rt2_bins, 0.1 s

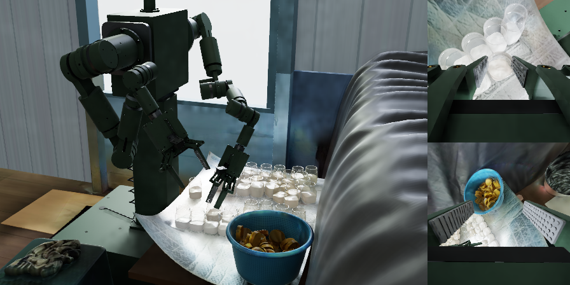R 346 -419 323, 56 2 -83, -51 -78 -36, 85. L 287 -110 89, -30 -42 -86, -81 59 0, 45. Camera 860 -1675 931, -32 88 -34, 94 34 0

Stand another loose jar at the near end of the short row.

0 128 128 128 128 128 128 0 128 126 125 128 128 128 139
